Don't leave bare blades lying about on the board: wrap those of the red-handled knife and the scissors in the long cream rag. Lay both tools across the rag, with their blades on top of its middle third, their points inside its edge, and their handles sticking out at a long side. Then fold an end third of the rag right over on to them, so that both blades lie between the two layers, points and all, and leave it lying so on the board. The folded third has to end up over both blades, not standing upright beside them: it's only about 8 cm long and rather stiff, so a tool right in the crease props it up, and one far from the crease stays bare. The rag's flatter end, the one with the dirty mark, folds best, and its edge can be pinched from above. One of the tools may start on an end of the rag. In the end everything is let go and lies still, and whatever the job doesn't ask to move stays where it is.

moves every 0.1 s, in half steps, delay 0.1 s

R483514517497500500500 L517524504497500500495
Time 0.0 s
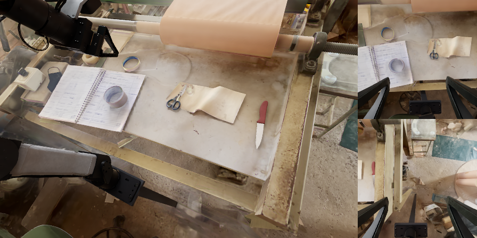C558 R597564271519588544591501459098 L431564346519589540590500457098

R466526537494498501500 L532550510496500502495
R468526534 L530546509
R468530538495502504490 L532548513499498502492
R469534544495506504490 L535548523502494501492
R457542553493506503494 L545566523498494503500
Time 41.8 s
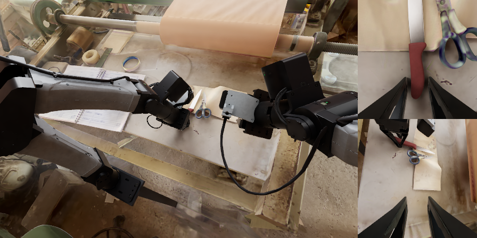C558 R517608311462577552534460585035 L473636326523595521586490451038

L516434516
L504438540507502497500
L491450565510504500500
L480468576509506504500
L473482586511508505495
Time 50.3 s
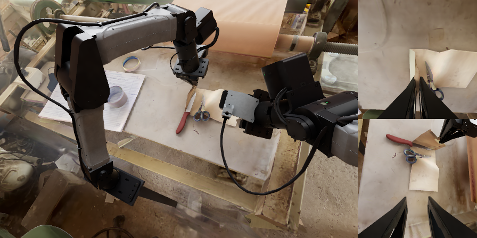C558 R517608311462577552534460585035 L488618353503599511594501467009

L542534486514468500500
L537534492516472499500
L531534495516476499500
L519530501513482499500
L516530502513486499500
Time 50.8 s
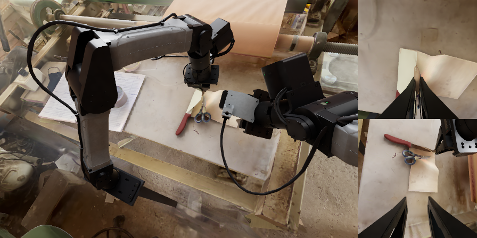C558 R517608311462577552534460585035 L495623349500599516598503480009

L513528502511488498500
L513528502511488498500
L513526502512490501500
L513526502512490501500
L513528499512490501500
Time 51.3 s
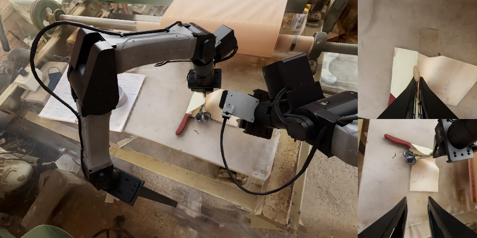C558 R517608311462577552534460585035 L496626349500598520599503486009

L510528500510492500500
L507522500507494500500
L507516505507496500500
L505514503504496501500
L503514502504496501500
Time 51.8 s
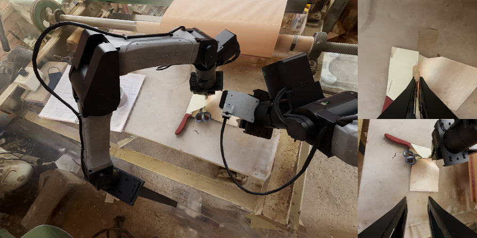C558 R517608311462577552534460585035 L497628348500597523599503488009

L503514502
L502512501
L502508501
L500502500
hold
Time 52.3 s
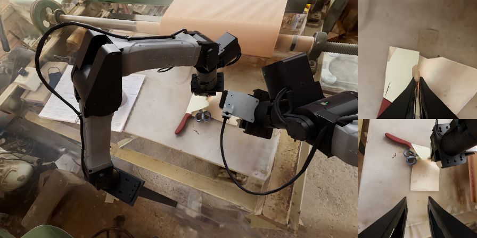C558 R517608311462577552534460585035 L498630349499597525599503489009

hold
hold
hold
L498500499500500500522
L500500497500500500522
L501498498500500500514
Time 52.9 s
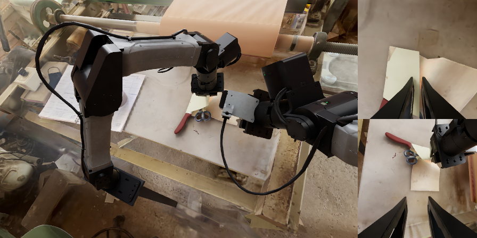C558 R517608311462577552534460585035 L498630349499597525599503490023

L503496500
L503496500
L502496501
L503488502
L504480505
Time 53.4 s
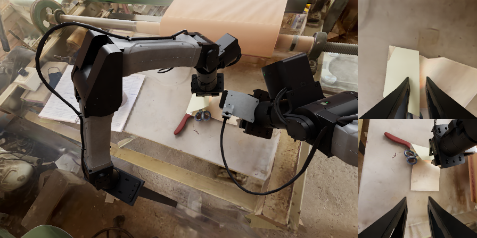C558 R517608311462577552534460585035 L498630349499597525599504490030

L504472508503500500500
L506464509
L503446507506500499500
L498430503
L469410502508502499500
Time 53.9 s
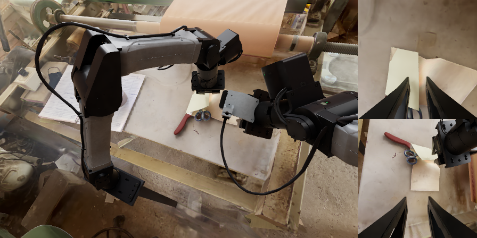C558 R517608311462577552534460585035 L498627349499597526599504490030

L441390500510502497500
L425390498512502497500
L418402501512502497500
L439442506507500500500
L462472505
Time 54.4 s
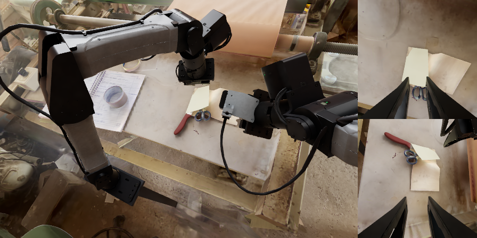C558 R517608311462577552534460585035 L490611348501595531599502490030

L483490503
L489490502
L490490503
L490490503
L490490503
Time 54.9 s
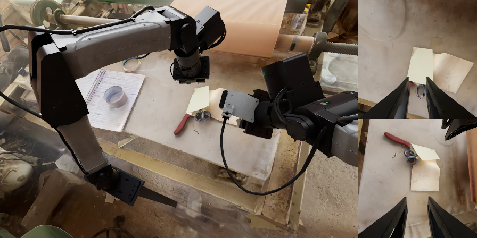C558 R517608311462577552534460585035 L488609348500595531599503489030

L492490504
L493490503
L497492500
L500492500
hold
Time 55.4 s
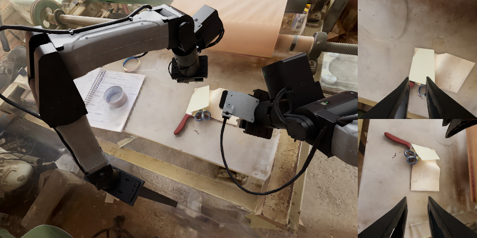C558 R517608311462577552534460585035 L486608349500595532599504489030

hold
hold
hold
hold
hold
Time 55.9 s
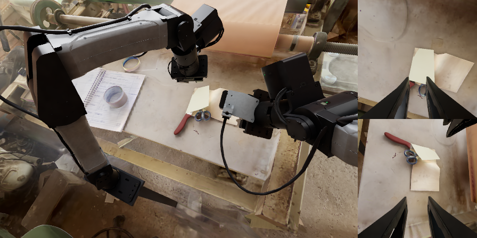C558 R517608311462577552534460585035 L486608349500595532599503489030

hold
hold
hold
hold
hold
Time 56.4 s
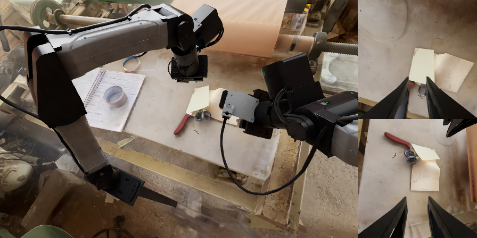C558 R517608311462577552534460585035 L486608349500595532599503489030

hold
hold
hold
hold
hold
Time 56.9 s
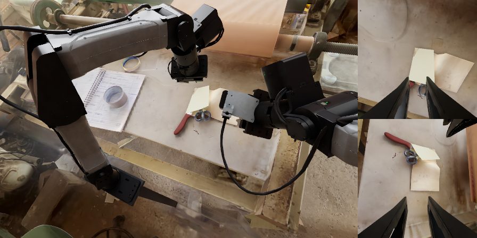C558 R517608311462577552534460585035 L486608349500595532599503489030

done
